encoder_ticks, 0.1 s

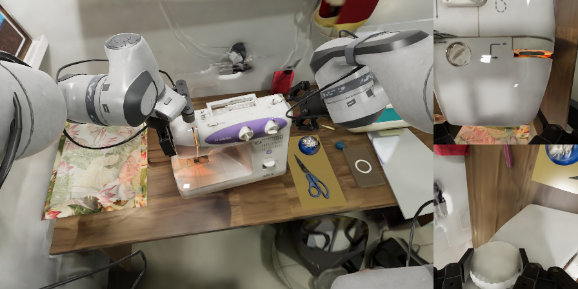R joints -7 -7 5 -144 70 152 13, 543 -278 228, 48 42 -77, -82 -11 -57, 60. L joints -14 0 -8 -132 -7 135 64, 483 86 212, 2 -12 -99, -99 -13 -1, 88. Camera -7 2 867, 58 -6 -81, -12 -99 -1
1965,1972,2109,404,2842,3776,2200,60,1885,2051,1956,549,1964,3589,2778,88

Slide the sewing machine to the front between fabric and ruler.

1967,1980,2111,412,2842,3783,2202,23,1882,2064,1953,567,1975,3579,2748,88
